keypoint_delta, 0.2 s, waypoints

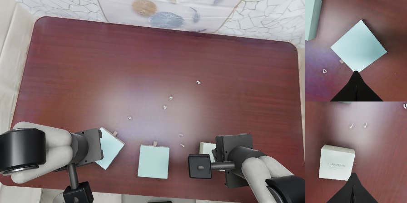R 181 437 -50, -12 99 9, -8 -10 99, 0. L -133 445 -47, 9 99 -14, -97 6 -23, 0. Camera 590, 4 98 18, 100 -4 0

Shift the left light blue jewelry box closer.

R485507489494499503493498503 L495505503507499494507499495
